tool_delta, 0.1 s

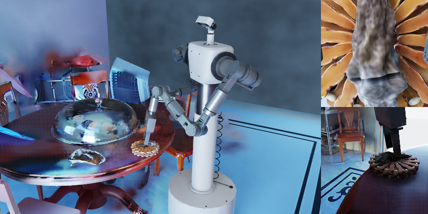R 15 694 1977, -13 0 -99, -99 -1 13, 93. L -89 808 1628, -21 98 -3, -10 1 99, 70. Camera 882, 0 34 94, 100 0 0

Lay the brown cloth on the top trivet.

R498500500500499500501 L504500487500500500500
